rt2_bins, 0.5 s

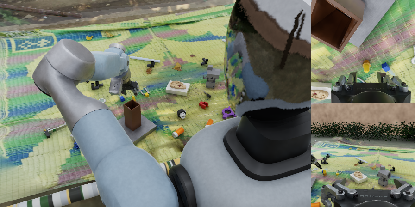R 424 -334 234, 93 25 -26, 25 -97 0, 104. L 716 57 76, 41 -27 -87, 50 86 -3, 45. Camera -243 272 883, 71 -24 -66, -32 -95 0

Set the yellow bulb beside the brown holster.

0 128 128 128 128 128 128 0 132 125 120 128 126 130 178
